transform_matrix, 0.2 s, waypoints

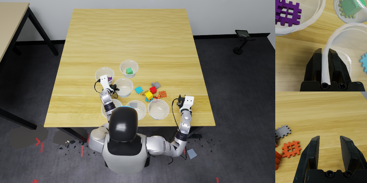R 330 -334 132, 96 -5 -27, -6 -100 -1, 29. L 420 123 71, 75 -20 -63, 8 -92 39, 9. Camera -119 -49 1028, 46 1 -89, 4 -100 1
right matrix: 0.274 -0.060 0.960 0.330 -0.027 -0.998 -0.055 -0.334 0.961 -0.011 -0.275 0.132; gripper: 0.029
left matrix: 0.659 0.082 0.748 0.420 0.345 -0.916 -0.203 0.123 0.669 0.392 -0.632 0.071; gripper: 0.009

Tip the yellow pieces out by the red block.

right matrix: 0.273 -0.061 0.960 0.330 -0.028 -0.998 -0.055 -0.334 0.962 -0.012 -0.274 0.132; gripper: 0.030
left matrix: 0.665 0.069 0.743 0.419 0.334 -0.918 -0.214 0.119 0.668 0.390 -0.634 0.070; gripper: 0.004
